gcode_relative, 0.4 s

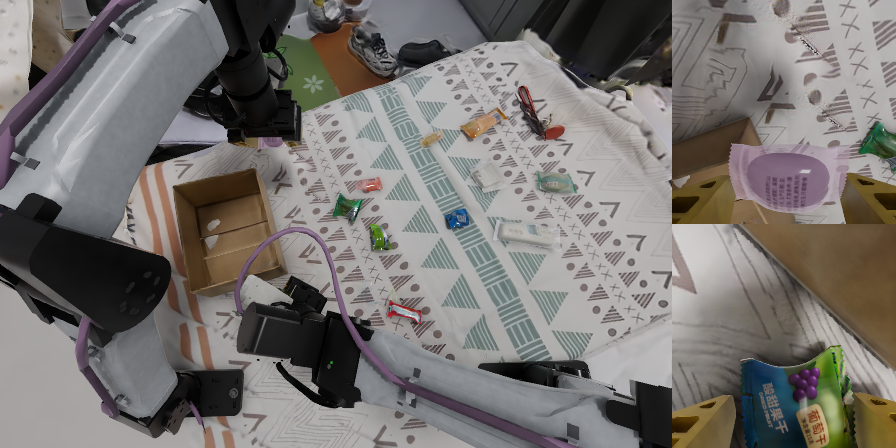R 143 146 20, 28 46 -84, 88 -48 3, 57. L 407 147 152, 5 -1 -100, -1 -100 1, 52. Camera 138 48 551, 29 -1 -96, -2 -100 1

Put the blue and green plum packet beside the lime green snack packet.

T1 G91 G1 X-0.3 Y-0.2 Z0.0 A0.0 B-0.1 C0.0 S48.8
T2 G91 G1 X0.0 Y0.0 Z0.0 A0.0 B0.0 C0.0 S50.5
